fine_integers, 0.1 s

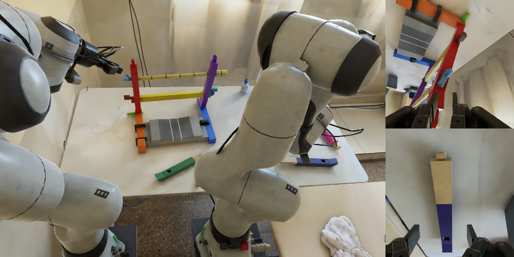R 280 -586 66, -5 -51 -86, 99 -12 1, 71. L 509 125 332, 41 -59 -69, 83 56 1, 24. Camera -317 -1 922, 66 -13 -74, -12 -99 7
27988,-58596,6587,20406,18066,-5436,7080,50852,12546,33178,11208,21059,-4632,2448

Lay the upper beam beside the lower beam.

27886,-59857,4228,20480,18114,-5447,6997,50852,12572,33164,11206,21068,-4620,2506
